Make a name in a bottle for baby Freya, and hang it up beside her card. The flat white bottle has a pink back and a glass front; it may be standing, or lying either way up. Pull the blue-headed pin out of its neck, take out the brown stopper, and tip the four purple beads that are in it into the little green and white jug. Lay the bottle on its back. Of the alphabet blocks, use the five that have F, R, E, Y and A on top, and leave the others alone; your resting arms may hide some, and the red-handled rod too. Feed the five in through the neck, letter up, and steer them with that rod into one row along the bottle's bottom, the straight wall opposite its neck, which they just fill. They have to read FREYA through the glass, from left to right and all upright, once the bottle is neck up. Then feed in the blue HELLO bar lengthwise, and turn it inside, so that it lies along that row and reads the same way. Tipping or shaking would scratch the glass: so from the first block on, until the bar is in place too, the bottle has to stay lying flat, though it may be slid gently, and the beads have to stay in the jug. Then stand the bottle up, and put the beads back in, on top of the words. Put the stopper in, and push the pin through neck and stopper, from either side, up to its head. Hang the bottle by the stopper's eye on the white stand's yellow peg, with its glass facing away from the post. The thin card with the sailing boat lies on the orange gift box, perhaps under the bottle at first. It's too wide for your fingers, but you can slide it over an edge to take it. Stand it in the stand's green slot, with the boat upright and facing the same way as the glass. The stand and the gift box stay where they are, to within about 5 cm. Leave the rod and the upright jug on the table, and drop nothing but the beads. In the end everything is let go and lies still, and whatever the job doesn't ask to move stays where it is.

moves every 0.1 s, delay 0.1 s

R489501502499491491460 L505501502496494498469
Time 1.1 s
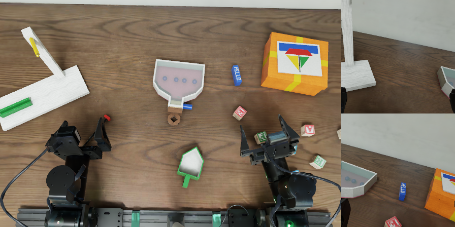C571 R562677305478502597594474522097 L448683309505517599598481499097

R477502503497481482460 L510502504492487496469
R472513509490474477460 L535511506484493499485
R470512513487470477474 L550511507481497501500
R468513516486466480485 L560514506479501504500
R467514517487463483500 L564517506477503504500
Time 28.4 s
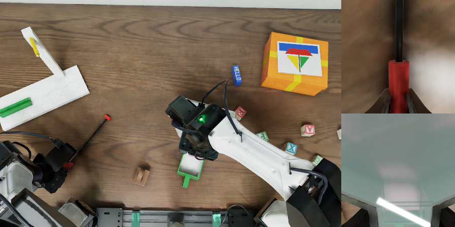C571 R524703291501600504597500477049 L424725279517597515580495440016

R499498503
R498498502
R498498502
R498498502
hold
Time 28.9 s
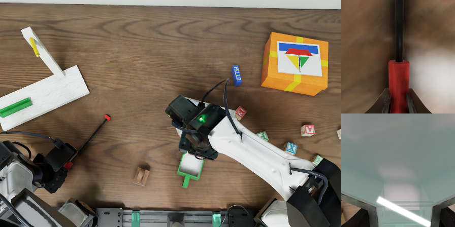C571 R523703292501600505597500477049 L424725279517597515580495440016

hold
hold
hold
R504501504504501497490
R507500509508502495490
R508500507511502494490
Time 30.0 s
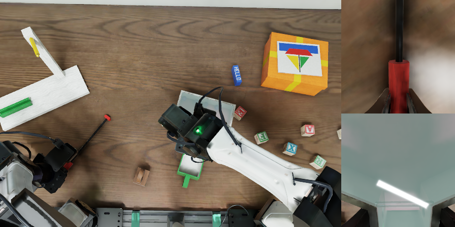C571 R522702293506597523597499478049 L424725279517597515580495440016

R509505498509502495490
R509505499510502495490
R510505499510502495490
R511505499510502495490
R511504500510502495490
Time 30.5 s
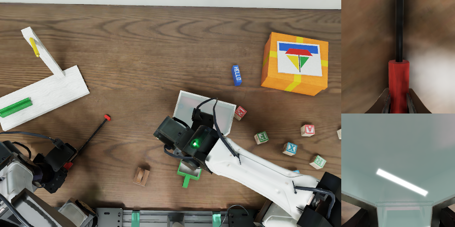C571 R522702293509594533597499478049 L424725279517597515580495440016

R511504500510503494490
R510504501511503494490
R510504501512503494490
R511504501512503494490
R512503501513503495490
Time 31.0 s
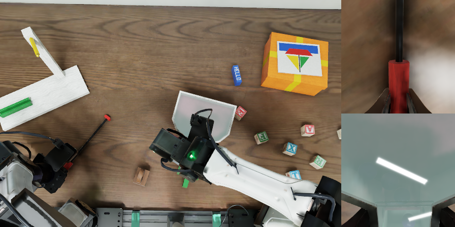C571 R521702292512589543597498477049 L424725279517597515580495440016

R511504501513502495490
R511506499512502494490
R510507498510501494490
R509508497509501495490
R509508497507501495490
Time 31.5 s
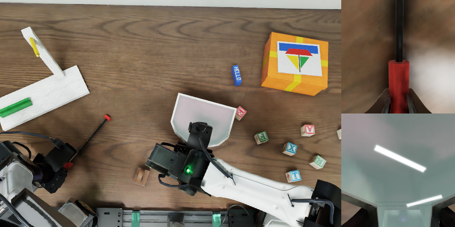C571 R521702290513584553598499478049 L424725279517597515580495440016

R510508498505501495490
R511507500504501495490
R512507501503501495490
R512507502503501495490
R512507502503501495490
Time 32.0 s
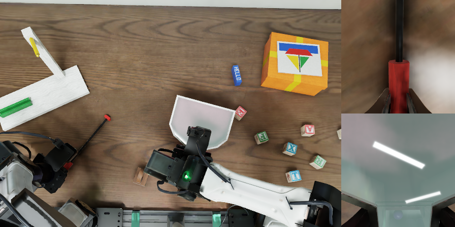C571 R520702289512583554598500478049 L424725279517597515580495440016

R513507502503501495490
R510506501502501496490
R506503502502500497490
R502501502
R502501501
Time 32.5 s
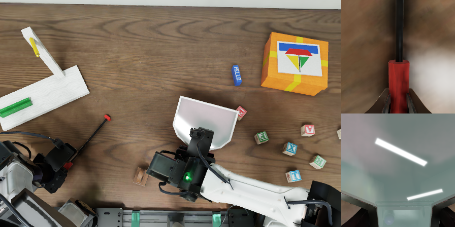C571 R523704290516581556597497477049 L424725279517597515580495440016

hold
R501502499
R500502499
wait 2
R496499495492497502490
R492496490484495505490
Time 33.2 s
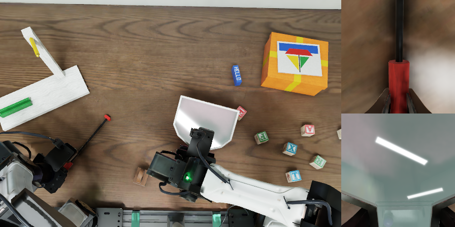C571 R523704290516581556597496478049 L424725279517597515580495440016

R490492489477493508490
R488486492474494511490
R488481499472498513490
R490479502471500513490
R489473513476507512490
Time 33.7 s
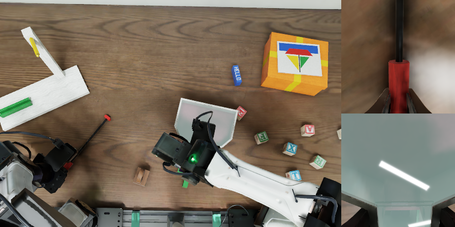C571 R525701289512595529598494479049 L424725279517597515580495440016

R487470520481512510490
R473461535490518509490
R462454546497522508490
R451463559502527508490
R450475564503530507490
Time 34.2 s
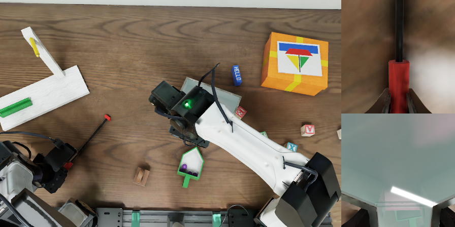C571 R516687305513598515591494459049 L424725279517597515580495440016

R456501566503532506490
R462519566503532506490
R470537560503530505490
R476547555503528505490
R481551540502522504490
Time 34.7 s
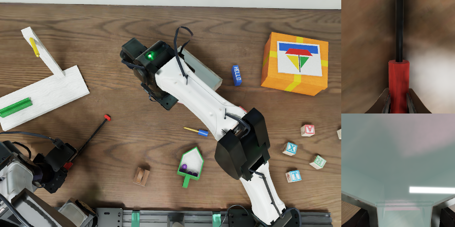C571 R501699331517598514572498430049 L424725279517597515580495440016

R484550529501516504490
R492536513500511503490
R498523504499507502490
R502512500499505502490
R504511498498504501490
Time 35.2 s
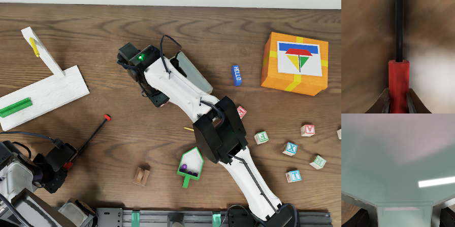C571 R497716338519597513563499422049 L424725279517597515580495440016

R503509498498503501490
R502507499498503502490
R502505500498502502490
R502504499498502502490
R502502499498502502490
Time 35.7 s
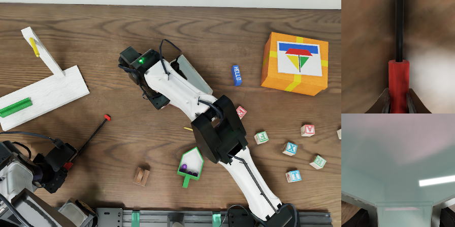C571 R497720338519597513562499422049 L424725279517597515580495440016

R502501499498502502490
R502500499498502502490
R502501499498502502490
R502500499498502502490
R502500499498502501490
R502500499498502501536
R501500499499501501536
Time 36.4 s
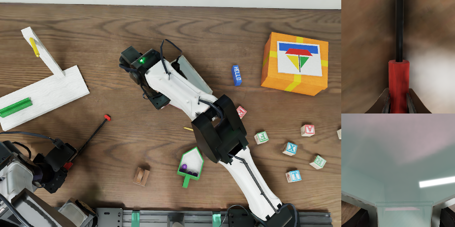C571 R497720338518598512561499421054 L424725279517597515580495440016

R500500500499501501529
R498499497
R495498498
R494498498
R494498498
R492488494499498501500
R490478491
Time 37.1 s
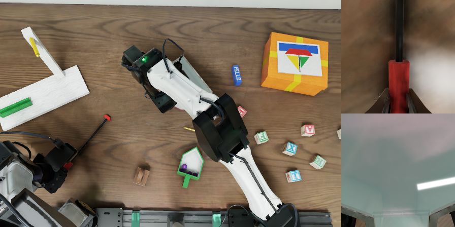C571 R499720338519598511560497420084 L424725279517597515580495440016

R486463493499493503500
R479453495499487505500
R499448505499479508475
R521453514498474509475
R551464513496469506488
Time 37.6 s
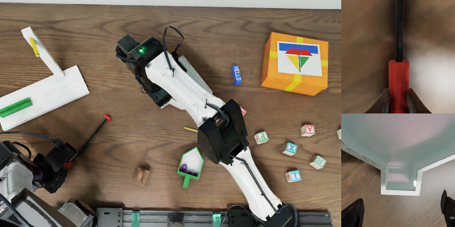C571 R498703337513599511571499430059 L424725279517597515580495440016

R572466515497468505500
R580470507498464504500
R578475498499461504500
R575483485500459504500 L499488501
R573488477501458503500 L498476502501500501490
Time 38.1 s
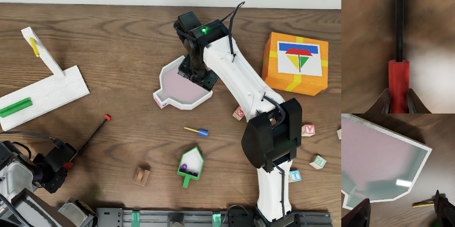C571 R532692340503599512591503458059 L424724278518597514580494440016

R571493467502457503500 L492461508504503505490
R567497462503456502500 L484451515507505509490
R562505453505456501500 L490466532506519508490
R557511449506456500500 L499484546503532506490
R551518441506459498500 L507497553500536503490
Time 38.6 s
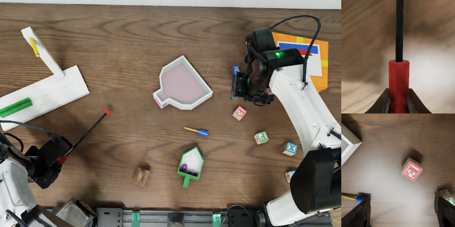C571 R563692322496598517600504500059 L424712285518598513569497428016

R546523439506461497500 L507499556500534503490
R535531443505471496500 L504508536500522502490
R526536451504479497500 L503519514499512501490
R511537468499486499500 L502520499498505500490
R501536482495490502500 L504518494498503500490
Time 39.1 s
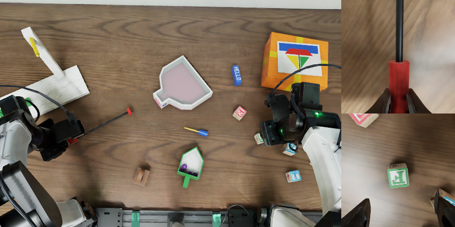C571 R580704301496597523596498527059 L427717298520598506546496411016

R496524494496493503500 L503511495498502500490
R496516494495496503500 L502505496
R496508495497497503500 L501503498
R496506497498497503500 L501503498
R496506497498498503500 L501503498
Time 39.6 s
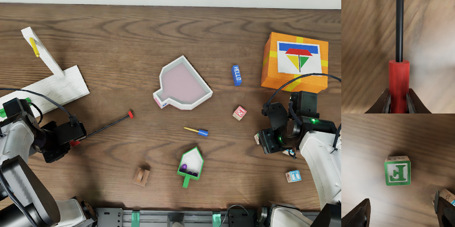C571 R580708300495598521595498531059 L427719297520598505546495411016

R496506497498498503500 L501503498
R497506497498498502500 L501502498
R498504498 L501502498
R499502499
hold
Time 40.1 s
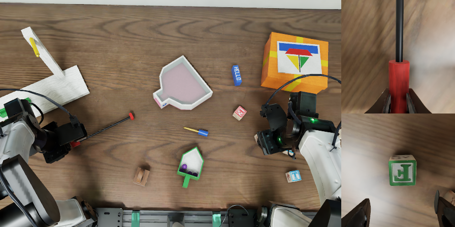C571 R579710299492598519594501533059 L427720297520598504545495411016

hold
hold
R500505501
R499510503500501501500
R498518503
R497523503499500502500
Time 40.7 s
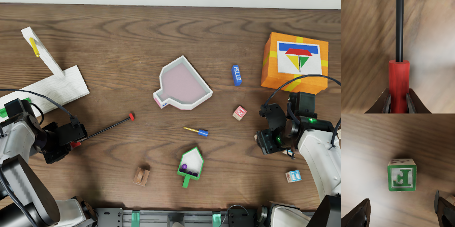C571 R579713301492598520594501533059 L428720297520598504545495411016

R497525501
R497525500499500502500
R498517500
R498509500500500501500
R499502501
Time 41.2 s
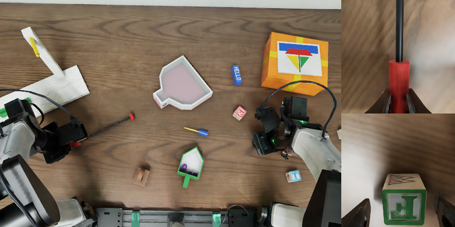C571 R578722301490598519594503534059 L428720297520598504545495411016

hold
hold
hold
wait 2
R500500501501501500460
R500500501501501500460
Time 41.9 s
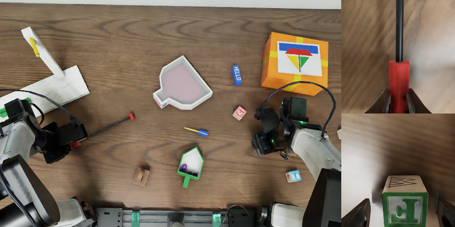C571 R578722302490597520594503534039 L428720297520598504545495411016

R500499500500501501462
R500499500500501500471
R500499500500501500472
R500499500500500500472
hold
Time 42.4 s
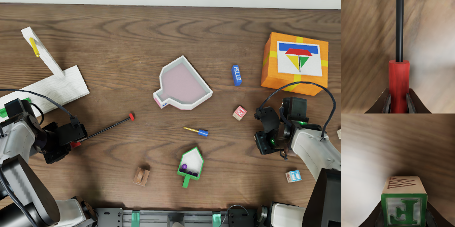C571 R578722302490597520594503533030 L428720297520598504545495411016

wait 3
R502486501500502498490
R503473501500504497490
R503454505502508496490
R503440511504512495490
R494430510504517495490
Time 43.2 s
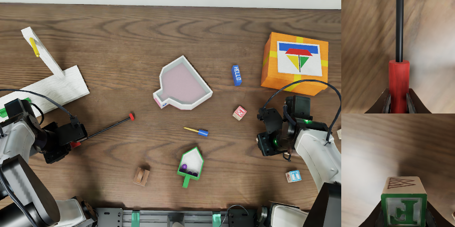C571 R578712298491598516596505527030 L428720297520598504545495411016

R486425509503521496490
R477427510502526495490
R473430512501530494490
R463436515501534494490
R457441518502536493490
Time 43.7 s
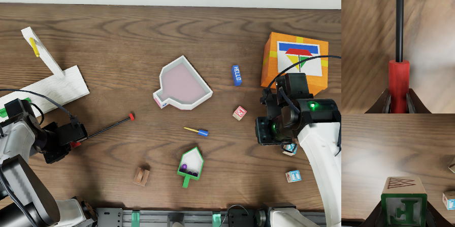C571 R565682298497599512600502503030 L428720297520598504545495411016

R446453522504538492490
R440461524506539492490
R434478528509538492490
R431491530510537491490
R431508530511535491490
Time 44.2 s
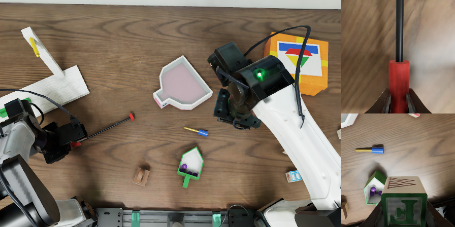C571 R536669305510599511595494468030 L428720297520598504545495411016

R432519531513533492490
R436531532514531494490
R437537533516528495490
R442544533516525496490
R444548531515521496490
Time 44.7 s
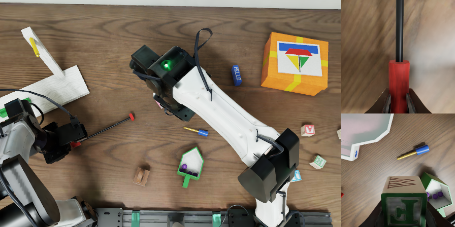C571 R507683316521596515578493438030 L428720297520598504545495411016

R451551528514518496490
R455553527513516497490
R461554523511513497490
R464554521510511498490
R472546517508508498490
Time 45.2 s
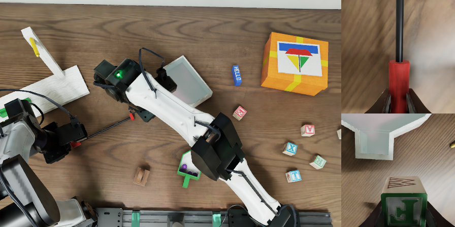C571 R489706324528594519565496424030 L428720297520598504545495411016

R478539515507505498490
R488525517507503499490
R495517519507502499490
R502512515506501498490
R506511511504500496490
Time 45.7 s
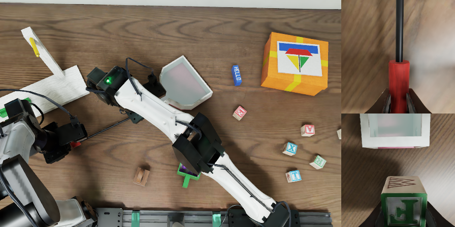C571 R483717327527594520561499421030 L428720297520598504545495411016

R510512507503500495490
R510511507502500494490
R509508506503499495490
R505504508504499497490
R506504507503499496490
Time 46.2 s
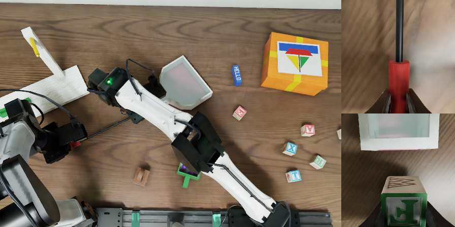C571 R484720327529594519561497421030 L428720297520598504545495411016

R504499508504499497490
R503499509505499498490
R502499508504499498490
R503500505502499498490
R502500503
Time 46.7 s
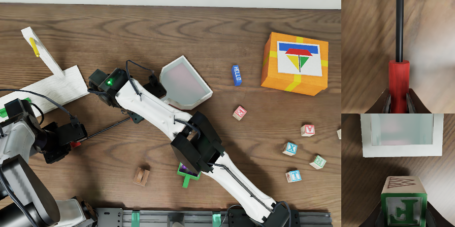C571 R485720329531593522561498421030 L428720297520598504545495411016

R500501502
hold
hold
hold
hold
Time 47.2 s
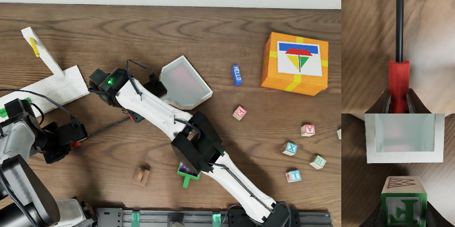C571 R485720330531592523562499421030 L428720297520598504545495411016

R499502500
R500503499
R500503499
R501502498
R501502498
R501501499
R501501498
R502501501499500501490
R503500504500500503490
R508505503
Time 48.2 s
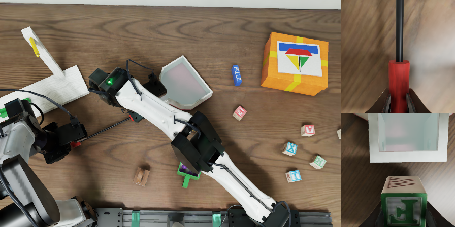C571 R485722330530592523562499422030 L428720297520598504545495411016

R512503501498501501490
R511502500
R510501499
R508501498
R507501498
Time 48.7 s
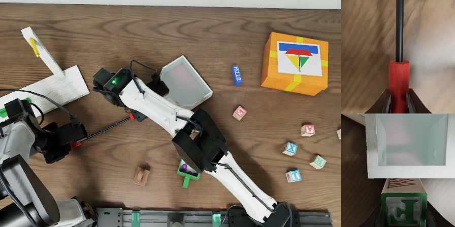C571 R487722331529593524562501422030 L428720297520598504545495411016

R506501498
R506501498
R505501498
R504501498
R503502499 L506497506501497501490
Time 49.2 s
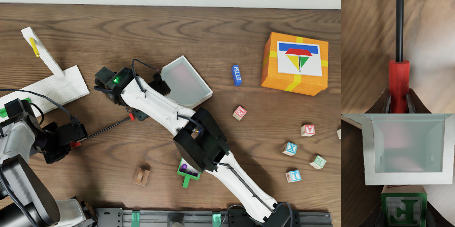C571 R488722331529593523561500421030 L428720297520598504545495411016

R502501501499499500490 L512494512502494501490
R505501503 L517494514502494501490
R509502505 L518494513502495501490
R510502506 L518499510500498500490
R509502505 L516503507498500499490
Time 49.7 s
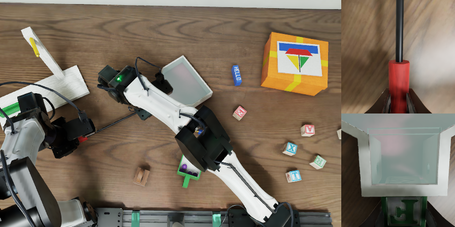C571 R490722332529593522562499422030 L435719301519598506545496411016

R506502503 L509503504
R505502503 L504503502
R504502503 L500501502
R504502503 L499500502
R504502503 L499500502
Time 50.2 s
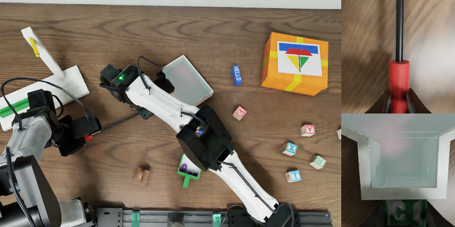C571 R490722332528593522563499422030 L437720302520598504545495411016

R504502503 L499500502
R504502502 L499500502
R504502502 L499500503
R503502502 L499499503
R503501502 L499499503
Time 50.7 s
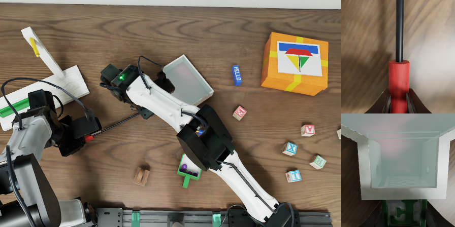C571 R491722332528593522563499422030 L437721301520598503545494411016

R503502502 L499498503
R502502502 L499498503
R502502502 L499498503
R503501502 L499499502
R502502502
R502502502
R502502502
R502501501
R502501501
R502501501
R501502501
R501502501
R501501501
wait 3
R500501501501501500535
R501501501501501500535
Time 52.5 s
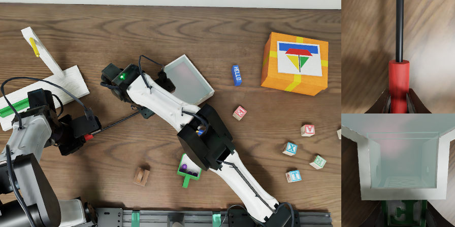C571 R491722333529593521562499422036 L437720302520598504546494411016

R500501500501501500527
R495499498
R493499497
R494499497
R494490496500499500500
